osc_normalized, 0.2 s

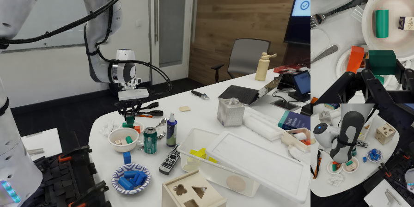R 473 296 123, -1 -2 -100, -98 21 1, 40. Camera 142 -521 628, 46 77 -44, 86 -51 -1

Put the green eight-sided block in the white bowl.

[-0.139, -0.204, -0.056, 0.000, 0.001, 0.074, 1.00]
